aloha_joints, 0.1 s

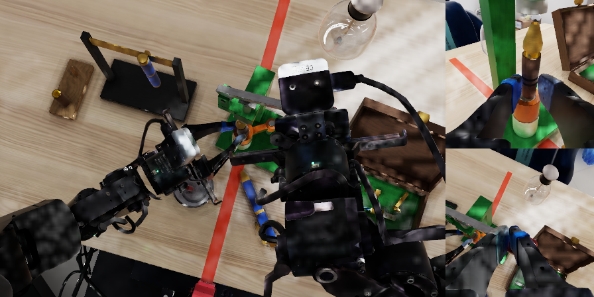R joints 53 39 -60 131 22 -44 -89, 321 -69 312, 76 11 -64, 33 -91 23, 0. L joints -18 -19 60 45 -26 -10 -47, 324 7 102, 71 -71 -1, -71 -71 1, 16. Camera 135 -21 818, 21 6 -98, 27 -96 0
[-0.316, -0.334, 1.047, 0.781, -0.455, -0.175, -0.819, 0.16, 0.933, 0.683, -1.053, 2.278, 0.391, -0.773, -1.558, 0.00]

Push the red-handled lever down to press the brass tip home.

[-0.299, -0.413, 1.036, 0.964, -0.485, -0.140, -0.621, 0.00, 0.933, 0.683, -1.053, 2.278, 0.391, -0.773, -1.558, 0.00]
